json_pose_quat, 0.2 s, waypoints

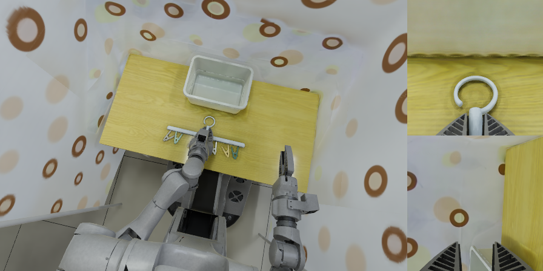R 366 -250 270, 94 2 -35, -35 -1 -94, 34. L 452 52 19, 71 -4 -70, -4 -100 1, 14. Camera 177 7 1087, 22 5 -97, 21 -98 0
{"right": {"position": [0.366, -0.250, 0.270], "rotation": [0.405, -0.589, 0.573, -0.401], "gripper": 0.034}, "left": {"position": [0.452, 0.052, 0.019], "rotation": [0.013, 0.922, -0.019, 0.387], "gripper": 0.014}}

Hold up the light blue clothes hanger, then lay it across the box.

{"right": {"position": [0.366, -0.249, 0.271], "gripper": 0.036}, "left": {"position": [0.452, 0.053, 0.019], "rotation": [0.012, 0.922, -0.019, 0.387], "gripper": 0.000}}
